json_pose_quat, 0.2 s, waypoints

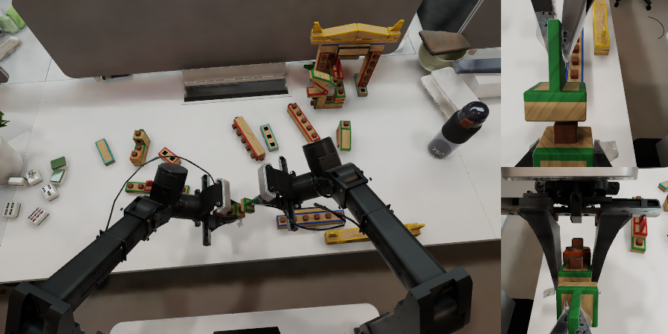R 310 -51 198, -1 87 -49, 100 2 1, 6. L 305 6 151, 1 -86 -50, -100 -2 0, 31. Camera 39 -28 903, 46 -1 -89, -7 -100 -2
{"right": {"position": [0.310, -0.051, 0.198], "rotation": [0.357, -0.604, -0.619, -0.354], "gripper": 0.006}, "left": {"position": [0.305, 0.006, 0.151], "rotation": [0.350, 0.618, -0.607, 0.356], "gripper": 0.031}}

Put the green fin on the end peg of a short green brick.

{"right": {"position": [0.308, -0.049, 0.200], "rotation": [0.370, -0.597, -0.618, -0.355], "gripper": 0.000}, "left": {"position": [0.305, 0.005, 0.152], "rotation": [0.351, 0.617, -0.608, 0.356], "gripper": 0.020}}
